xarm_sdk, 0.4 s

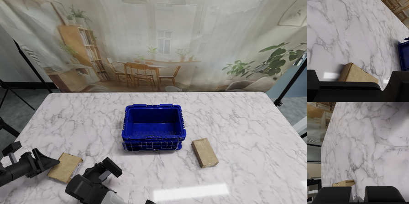R 290 292 43, 78 37 -50, -27 -52 -81, 0. L 310 441 59, 72 -36 -60, 10 -80 60, 42. Camera 102 -10 715, 68 1 -74, 2 -100 0
right.set_servo_cartesian([290.5, 292.4, 43.5, -121.8, -17.8, -53.8])
right.set_gripper_position(0)
left.set_servo_cartesian([310.5, 441.4, 59.3, 135.1, -32.3, 35.2])
left.set_gripper_position(483)

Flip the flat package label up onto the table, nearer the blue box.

right.set_servo_cartesian([290.4, 292.3, 43.3, -121.8, -17.8, -53.8])
left.set_servo_cartesian([313.8, 458.3, 64.9, 137.0, -31.4, 34.7])
left.set_gripper_position(496)
